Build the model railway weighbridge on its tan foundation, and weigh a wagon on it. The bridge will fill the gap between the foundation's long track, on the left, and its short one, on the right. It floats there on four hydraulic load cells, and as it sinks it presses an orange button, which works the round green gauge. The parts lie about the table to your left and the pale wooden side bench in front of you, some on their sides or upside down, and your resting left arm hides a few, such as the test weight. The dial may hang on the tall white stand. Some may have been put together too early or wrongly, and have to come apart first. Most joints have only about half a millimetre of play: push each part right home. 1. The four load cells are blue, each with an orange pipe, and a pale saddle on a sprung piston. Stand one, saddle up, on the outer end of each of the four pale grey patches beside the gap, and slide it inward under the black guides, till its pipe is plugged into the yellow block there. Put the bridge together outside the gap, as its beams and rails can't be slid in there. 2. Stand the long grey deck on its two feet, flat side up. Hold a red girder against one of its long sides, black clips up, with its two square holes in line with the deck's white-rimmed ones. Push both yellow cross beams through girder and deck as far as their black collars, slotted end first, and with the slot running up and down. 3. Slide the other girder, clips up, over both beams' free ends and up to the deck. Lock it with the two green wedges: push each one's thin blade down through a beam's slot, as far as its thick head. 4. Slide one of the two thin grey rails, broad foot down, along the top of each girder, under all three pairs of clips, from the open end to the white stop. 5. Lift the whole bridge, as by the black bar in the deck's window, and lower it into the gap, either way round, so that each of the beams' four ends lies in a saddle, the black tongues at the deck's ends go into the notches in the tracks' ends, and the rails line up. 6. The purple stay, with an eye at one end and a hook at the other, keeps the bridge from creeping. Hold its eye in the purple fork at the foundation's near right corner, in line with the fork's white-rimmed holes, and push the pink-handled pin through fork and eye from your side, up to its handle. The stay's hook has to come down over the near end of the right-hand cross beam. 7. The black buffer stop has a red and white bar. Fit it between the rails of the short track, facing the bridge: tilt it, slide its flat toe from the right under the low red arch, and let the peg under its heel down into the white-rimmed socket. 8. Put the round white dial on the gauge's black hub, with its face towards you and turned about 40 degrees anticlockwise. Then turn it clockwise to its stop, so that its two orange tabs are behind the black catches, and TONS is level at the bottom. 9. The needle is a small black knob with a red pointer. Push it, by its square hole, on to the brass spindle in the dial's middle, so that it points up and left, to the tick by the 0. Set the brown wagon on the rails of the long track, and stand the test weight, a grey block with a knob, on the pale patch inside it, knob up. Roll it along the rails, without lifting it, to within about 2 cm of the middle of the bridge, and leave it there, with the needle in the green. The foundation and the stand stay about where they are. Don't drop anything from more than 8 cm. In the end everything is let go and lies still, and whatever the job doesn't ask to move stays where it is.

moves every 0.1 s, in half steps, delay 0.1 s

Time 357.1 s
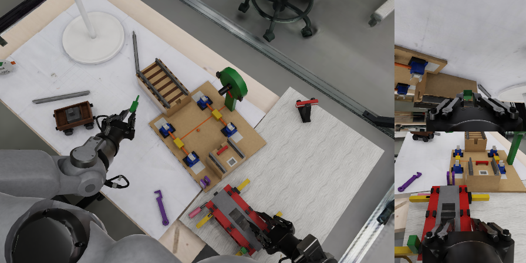C568 R531745286451562561576497564030e550708155 L453735362518559579404494527015e366637285

L537400494478490516490
L553418489478496514490
L554438485478496514490
L559458476476498514490
L562470471474502515490
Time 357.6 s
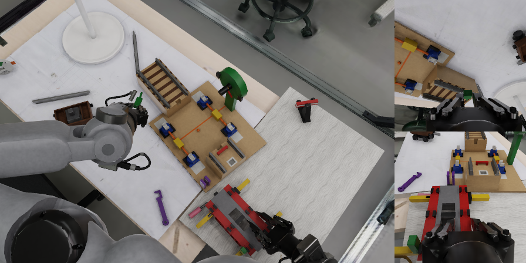C568 R531745286451562561576497564030e550708155 L460719355500579561403484521015e370637295

L561480467474504513490
L559486468476504512490
L539490479485502509490
L537490479487504506490
L542498458477504510490
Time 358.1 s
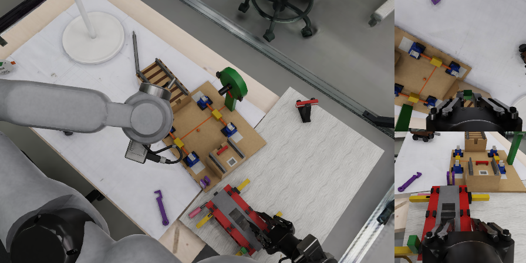C568 R531745286451562561576497564030e550708155 L472716344492591541406479528015e388628321

L538494471483504507490
L535494470483506507490
L541498454477508510490
L539496465483506507490e571440535
L536498463483508507490e569434527
